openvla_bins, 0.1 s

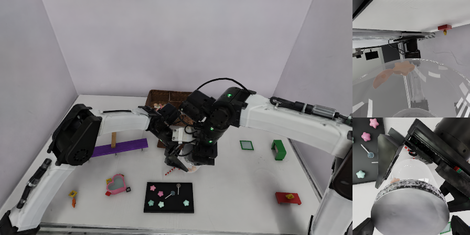R 69 105 639, -18 53 83, 9 -83 55, 85. L 59 142 687, 74 61 -27, 66 -59 47, 93. Camera 691, 2 -74 -67

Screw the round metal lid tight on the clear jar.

128 128 128 128 128 128 199 128 128 127 128 128 129 255
